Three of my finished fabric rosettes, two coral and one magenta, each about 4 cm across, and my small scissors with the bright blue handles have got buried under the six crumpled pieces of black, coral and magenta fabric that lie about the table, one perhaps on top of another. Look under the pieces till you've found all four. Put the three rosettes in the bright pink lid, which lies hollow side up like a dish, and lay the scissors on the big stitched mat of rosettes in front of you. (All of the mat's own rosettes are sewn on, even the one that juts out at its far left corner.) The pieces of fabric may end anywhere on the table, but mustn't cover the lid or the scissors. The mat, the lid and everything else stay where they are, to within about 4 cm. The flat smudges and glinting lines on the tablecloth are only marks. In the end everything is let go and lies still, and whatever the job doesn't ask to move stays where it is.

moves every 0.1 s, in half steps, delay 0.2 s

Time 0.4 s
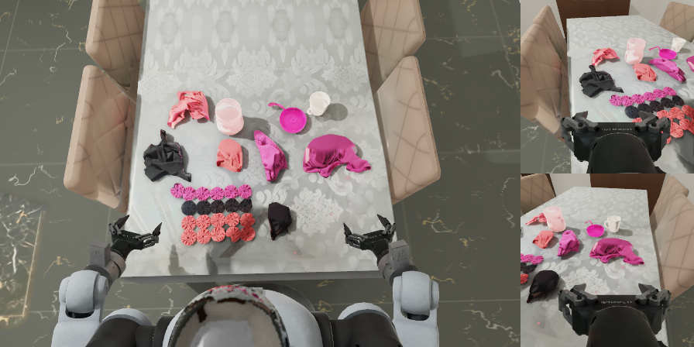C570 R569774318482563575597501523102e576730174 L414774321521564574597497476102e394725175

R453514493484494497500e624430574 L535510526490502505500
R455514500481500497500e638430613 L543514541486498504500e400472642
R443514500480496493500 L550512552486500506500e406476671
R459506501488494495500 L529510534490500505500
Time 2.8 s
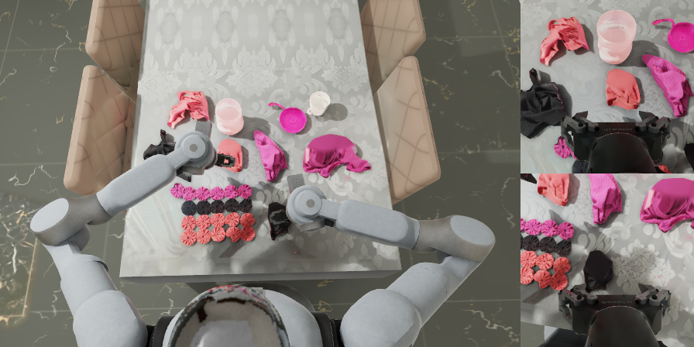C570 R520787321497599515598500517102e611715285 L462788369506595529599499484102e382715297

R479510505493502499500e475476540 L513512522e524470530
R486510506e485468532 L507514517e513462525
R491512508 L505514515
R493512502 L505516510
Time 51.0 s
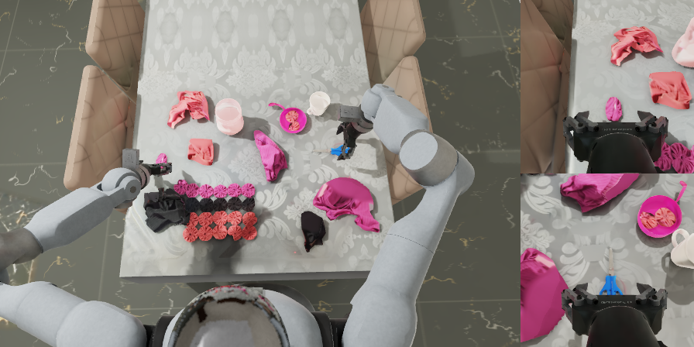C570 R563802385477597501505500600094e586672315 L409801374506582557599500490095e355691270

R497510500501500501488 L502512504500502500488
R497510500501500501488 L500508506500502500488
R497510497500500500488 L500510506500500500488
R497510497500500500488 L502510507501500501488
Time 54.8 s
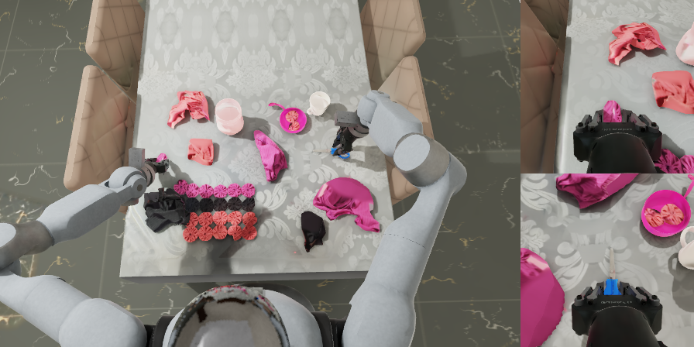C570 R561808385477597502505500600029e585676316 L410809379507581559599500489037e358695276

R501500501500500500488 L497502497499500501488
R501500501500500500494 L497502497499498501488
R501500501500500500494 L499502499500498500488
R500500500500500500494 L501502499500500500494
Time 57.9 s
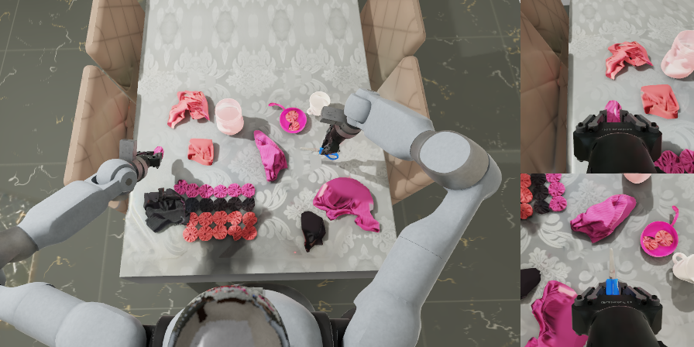C570 R548789377478597506520499598023e591659310 L411791378509580559599500485025e354689269

R450504466497510500500 L511498499
R450500469499512501500 L510500501500506500500
R443500468500520500500 L514500502500508500500
R430500456499520501500e486488506 L514500502501508501500
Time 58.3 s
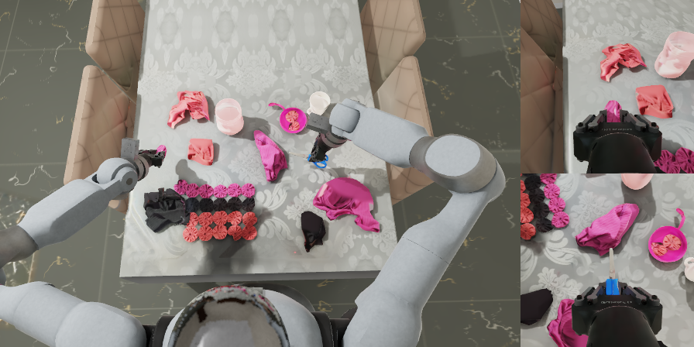C570 R538790371479597508532500595023e593659309 L414790379513580559598500480025e355689270

R451502467499512501500e476478508 L510500501
R460502467499512499500 L510502501500506500500
R450502466501520499500 L516502501501508499500
R429502453500520500500 L513502501500508500500
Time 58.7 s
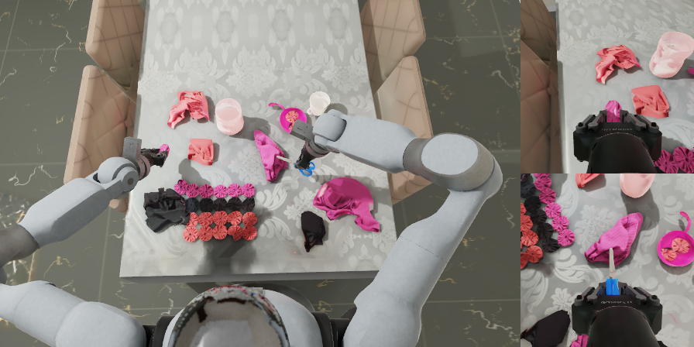C570 R527789365480597512547499588023e590657310 L418789380516579559597500474025e355689271

R451506462497512500500e465482515 L508502500e503490508
R451506464497512500500e454474518 L509502502501506501500e503488511
R453502469500518497500 L513502504503508500500
R435502455500518500500 L513504501500508500500
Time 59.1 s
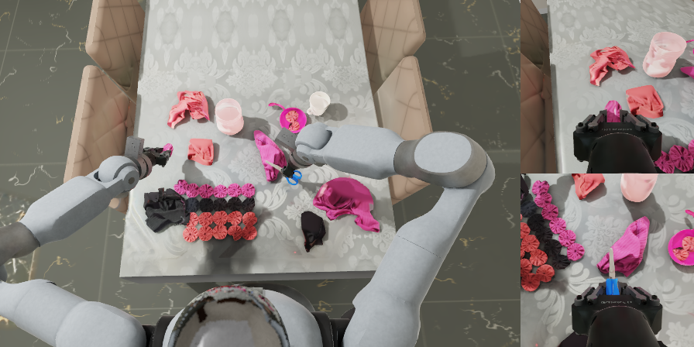C570 R516789359481597514557500582023e587657311 L420789380519579559595499470025e355688272

R454504467499512501500e457482515 L509502502
R454504464497512500500e446476516 L509502502501506501500
R453502469500518497500 L513502501501508501500
R435502455500518500500 L514502502500508500500
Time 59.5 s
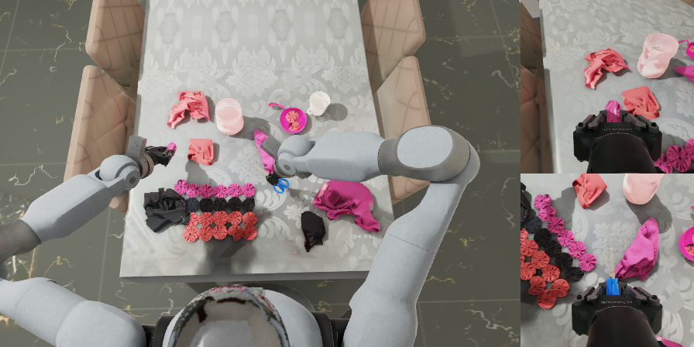C570 R506789353483597516568500574023e579654314 L423789381522578559594499466025e356687273

R456504466499510499500 L509502502
R456504466499510499500 L509504502500506500500
R446504465500516500500 L516504501501508501500
R432504453499516501500 L519504503503508500500
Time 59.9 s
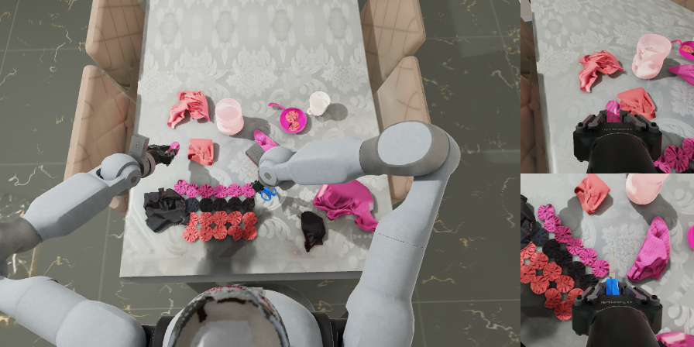C570 R496789348486597518576499565023e571654317 L425789381525577558592499461025e356687274

R456504466497510500500e489538515 L513502501
R456510468499508499500e495558517 L510504501500504500500
R444516463499512501500 L514504502
R431518451497512503500 L517504502500506500500
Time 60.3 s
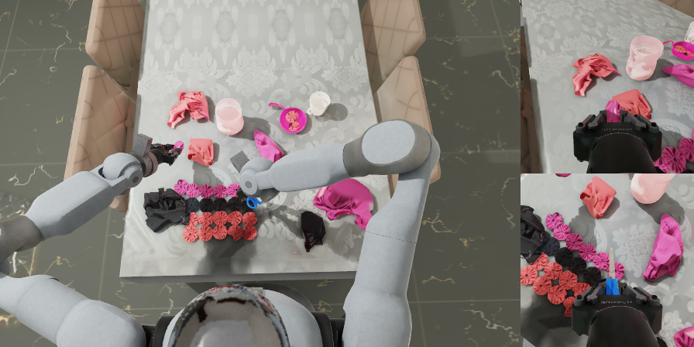C570 R486789342488597520583498556023e565658320 L429789382528576558590499457025e357688275

R457512470499508499500e491566513 L510504501
R466528475e502588513 L506504503
R463542475 L509504502e506492514
R466544472 L510504501e506492514
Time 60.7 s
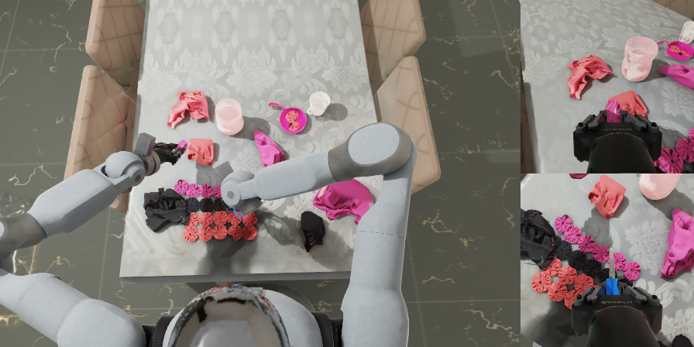C570 R476792336490597521586498551023e560669324 L432789383530576557589499454025e358688277

R473534482e496574502 L504502501
R485526487e513578498 L503502500
R486526482 L503502500
R490522491 L504502498
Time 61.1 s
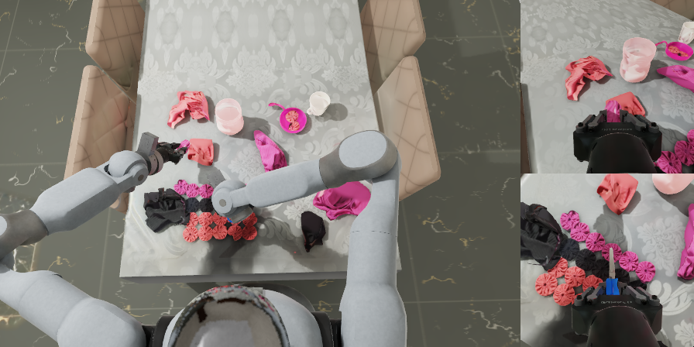C570 R471799333490597521586498551023e558682325 L434789383530576557589499454025e359687279

R493520493e505546494 L504502498
R495518493e512550492 L504502498
R495518490 L504504498
R495514493 L503504500
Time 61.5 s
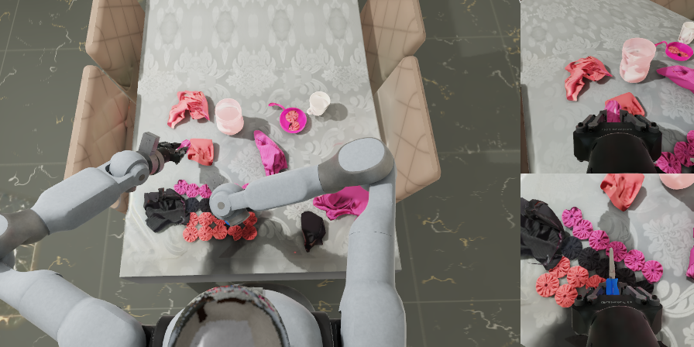C570 R469802332489597521586498550023e559690324 L434789383530576557589499454025e359687279

R497514495 L503502500
R497514492e507538493
R498512493e511542491 L500502500
R497508492 Le505492507
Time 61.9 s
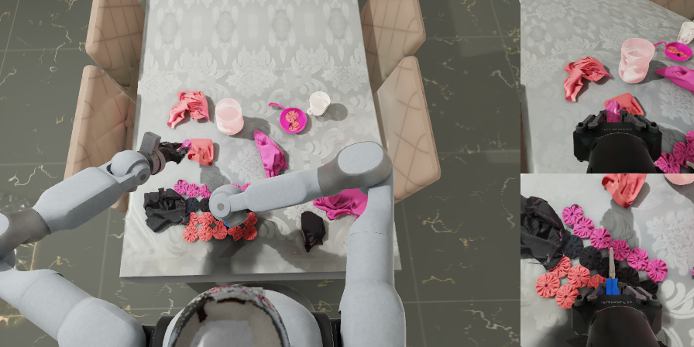C570 R468805332489597521586499550023e559695324 L435789383530576557589499454025e359687280

R498504496 Le503492505
R500504497
R501504496
R501502496
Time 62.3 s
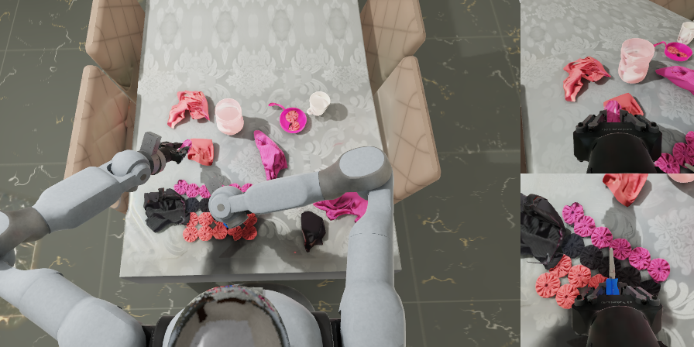C570 R467806331489597521587499550023e560699323 L435789383530576557589499454025e360686280

hold
hold
hold
hold
hold
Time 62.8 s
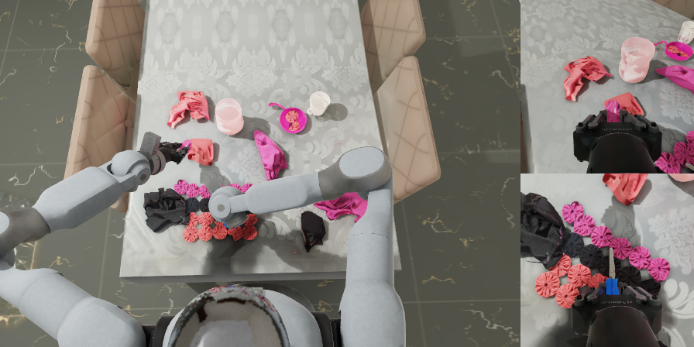C570 R468806331489597520587499550023e560700323 L435790383530576557589499454025e360686281

hold
R500500500500500500527 L504478501
R500500500500500500527 L509454502
R500498500500500500520 L526440510503502500500
R500498500500500500505e511518494 L542442513504504498500
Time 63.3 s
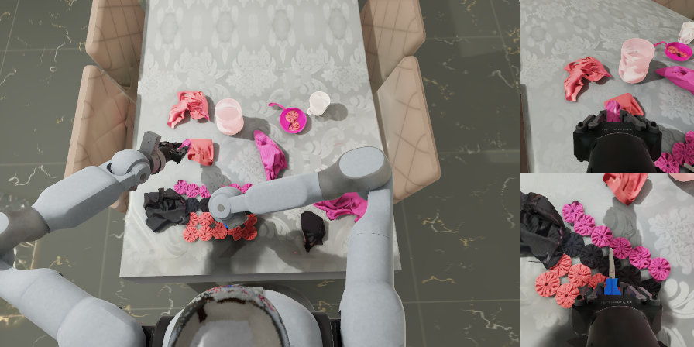C570 R468806331489597520587499550037e561700323 L435787383530577557589499454025e360685281

R500496500e512522492 L546450512503504497500
R501488499 L555468517503504497500
R504474501 L564484522
R506468503 L569490522503504500500
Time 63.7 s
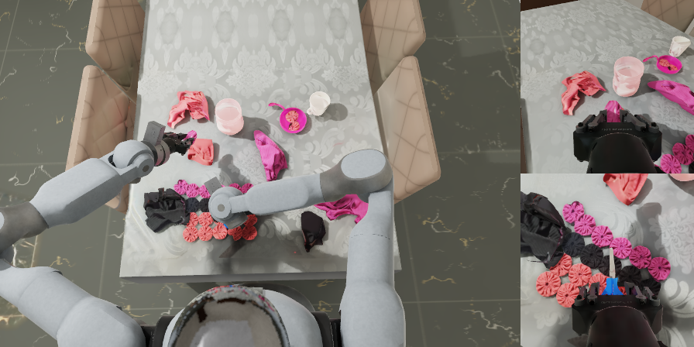C570 R468805330489597520587499550049e562701322 L444776387532575558588499453025e362683284

R507456504 L565494526504504498500
R511446502 L567500525503504497500
R511440502501502501500e525478499 L564502525503504497500
R523444499e534478495 L565500526504504498500
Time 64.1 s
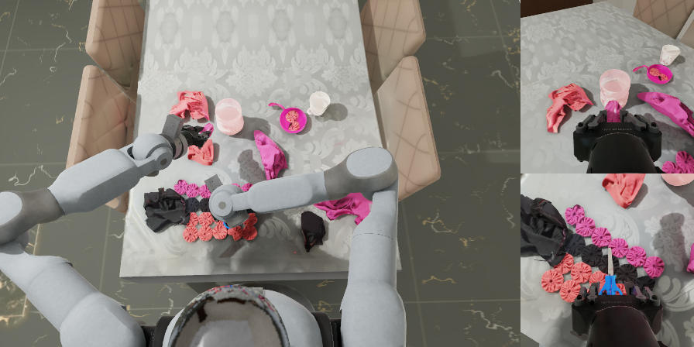C570 R469797329490597520587499550049e565698322 L459775392534573559587499450025e368684293

R534450495501504501500 L564500525504504498500
R538450496503506500500 L567500525
R545462492503506500500 L562502526503502497500
R552474490501506501500 L567500527504504498500
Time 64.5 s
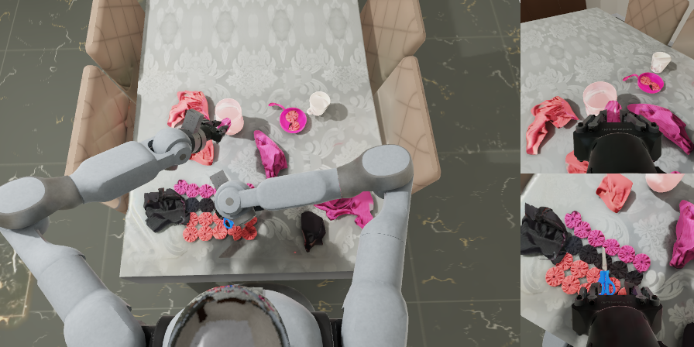C570 R474788328490597520588499547049e571694321 L471775396537571560585500448025e375686300

R559484488501506501500 L562502526504504498500
R562490488503508500500e554476479 L565500526
R563496487501508499500e553474477 L562502526501502499500
R562496488501506499500 L565500526503504497500
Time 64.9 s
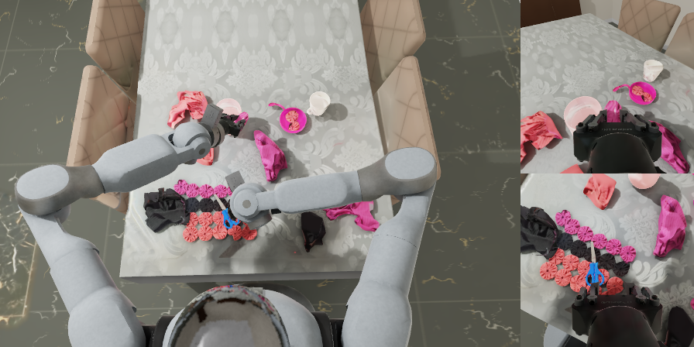C570 R485784326490597522590500543049e581690318 L485775401540569560584500445025e385688308

R562498488501508501500 L563500529504504498500e548524524
R562498485501508501500 L563502529504504498500e549526523
R562498485501508499500 L565502526
R562498485503506500500 L562510526501502499500
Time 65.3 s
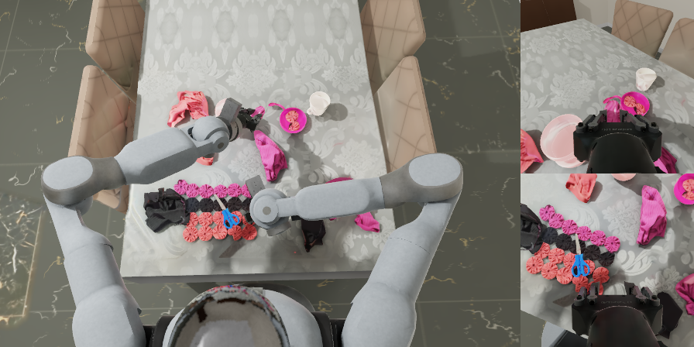C570 R497784323491597523593500537049e592687312 L499775407542567561582500443025e395692314

R563498487503506500500 L562520526503502497500
R562498485500508500500e554484454 L555526525504502498500
R560498487501506501500e552482450 L542542522
R564498488503506500500 L534556519
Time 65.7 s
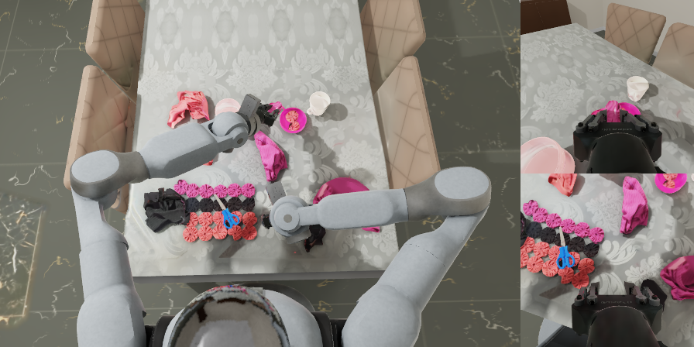C570 R509784320492597524595500532049e603686303 L513777411545565561581500441025e407696318

R563498484501506499500 L526566516500502500500
R555498487 L518564510e532552494
R549498490500504500500 L505560510e525552490
R542498492 L502554504
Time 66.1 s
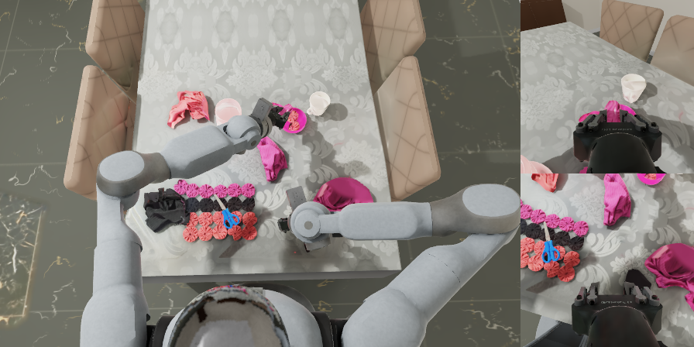C570 R522784317493597525596500528049e614683292 L521789415546564561579501439025e418703320

R534498495 L506538505
R524498497 L503526505
R520498499 L501526501
R517498499 L501522501
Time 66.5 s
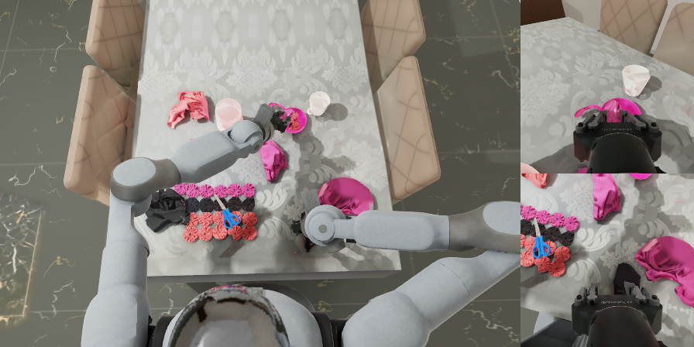C570 R529784315493597525596500526049e620683284 L522797416546564561580500440025e422709319

R517500499 L501520499
R514498499 L500516500e504522493
R513498501 L501514501e504522493
R510498501 L503516497
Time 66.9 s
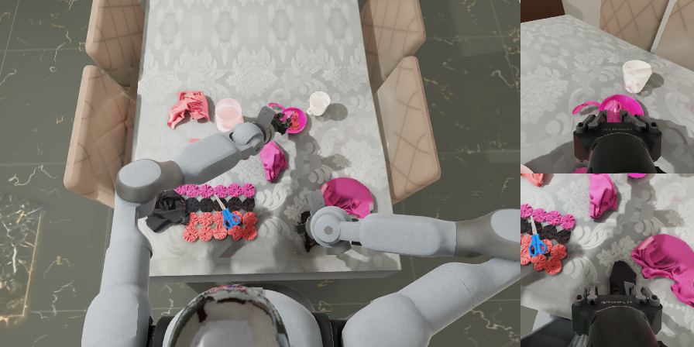C570 R532784314493597525596500526049e622682280 L523800416546564561580500440025e424711318

R510498501 L504512498
R511498499 L503512500
R509498502 L503508500
R506498503 L499506499
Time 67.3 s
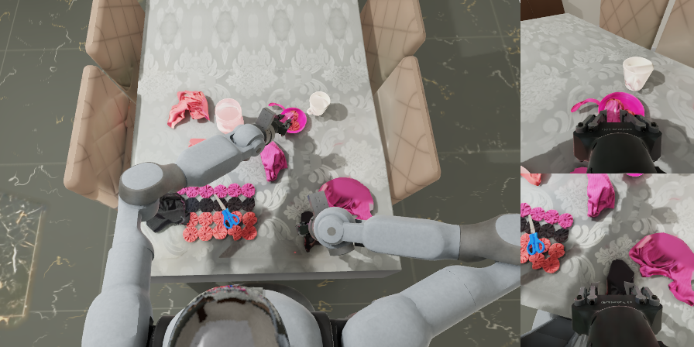C570 R533784314493597525596500526049e623682277 L523803416546564561580500440025e425714317

R502498504
R502498504
R502500504
R503500503
R503500503
hold
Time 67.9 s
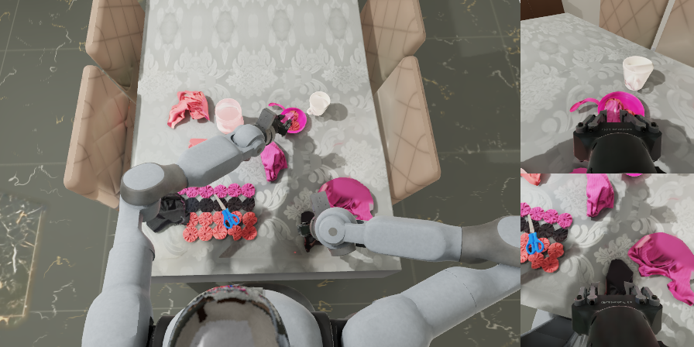C570 R534784314493597525596500526049e624682276 L523803416546564561580500440025e425715317

hold
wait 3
L500498500500500500524
L500498500500500500524
L501498501500500500518
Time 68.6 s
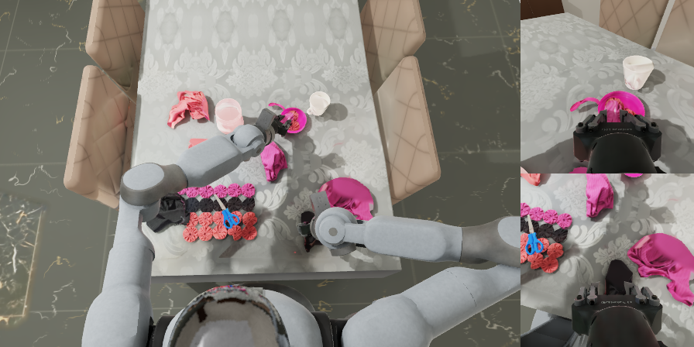C570 R534784314493597525596500527049e624682276 L523804416546565561580500440027e425715317

L501496501500500500505
L497482495
L492470491
L489450482
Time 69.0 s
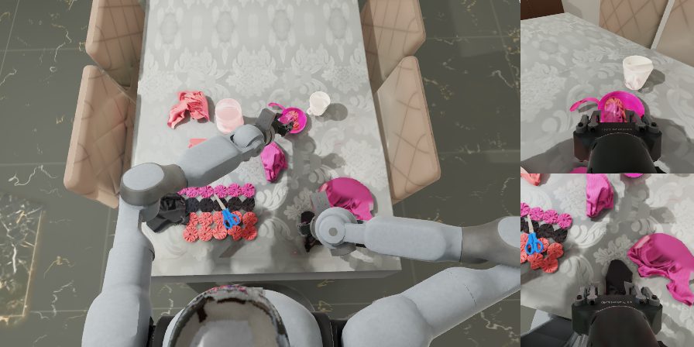C570 R534784314493597525596500527049e624682276 L523803416546565561580500440048e424714317

L489438474e447488493
L491436474e450490493
L496442472
L500468482
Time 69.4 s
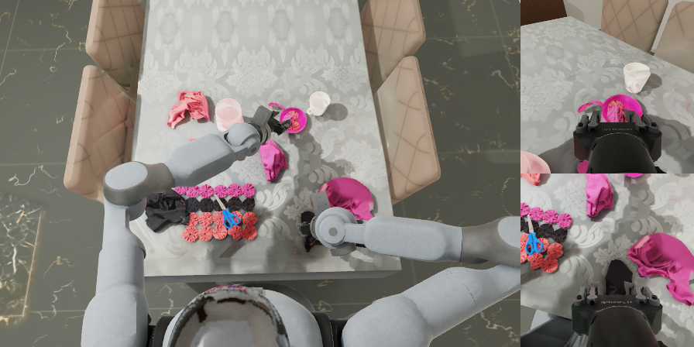C570 R534784314493597525596500527049e624682276 L519792412545565561580501440048e416711317

L504486493
L503500497
hold
hold
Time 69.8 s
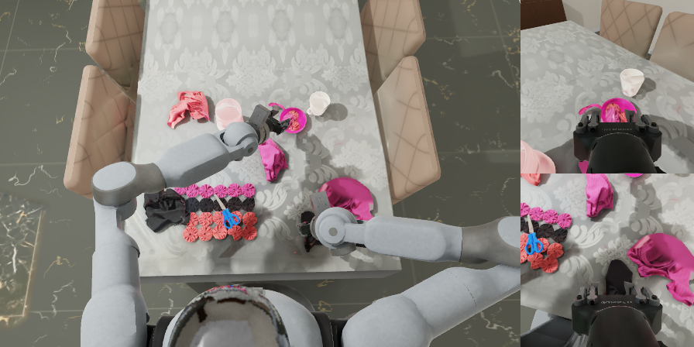C570 R534784314493597525596500527049e624682276 L519788410546564561580500440048e412710316

hold
hold
hold
hold
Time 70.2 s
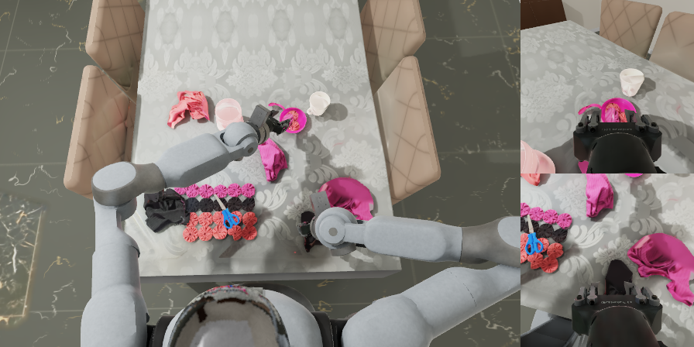C570 R534784314493597525596500527049e624682276 L519788410546564561580500440048e412710316

hold
hold
hold
hold
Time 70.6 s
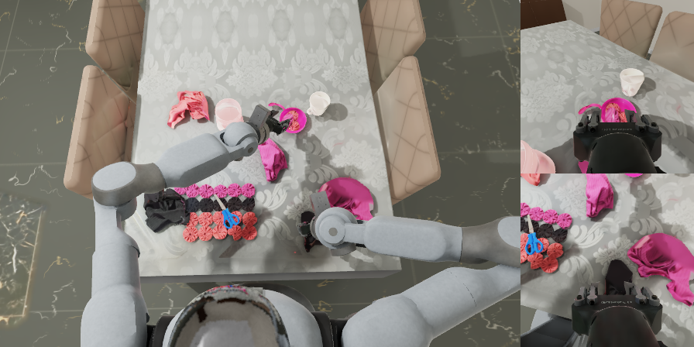C570 R534784314493597525596500527049e624682276 L519788410546564561580500440048e412710316

hold
hold
hold
hold
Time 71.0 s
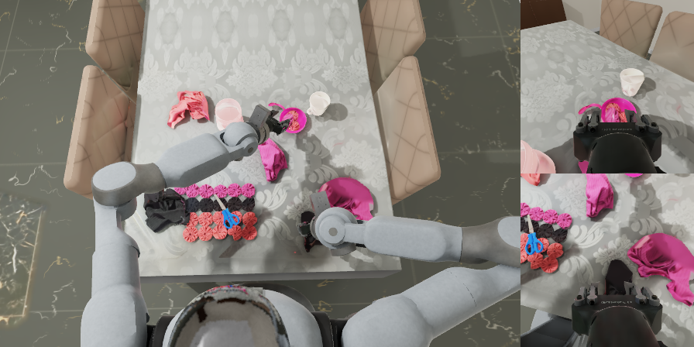C570 R534784314493597525596500527049e624682276 L519788410546564561580500440048e412710316

done
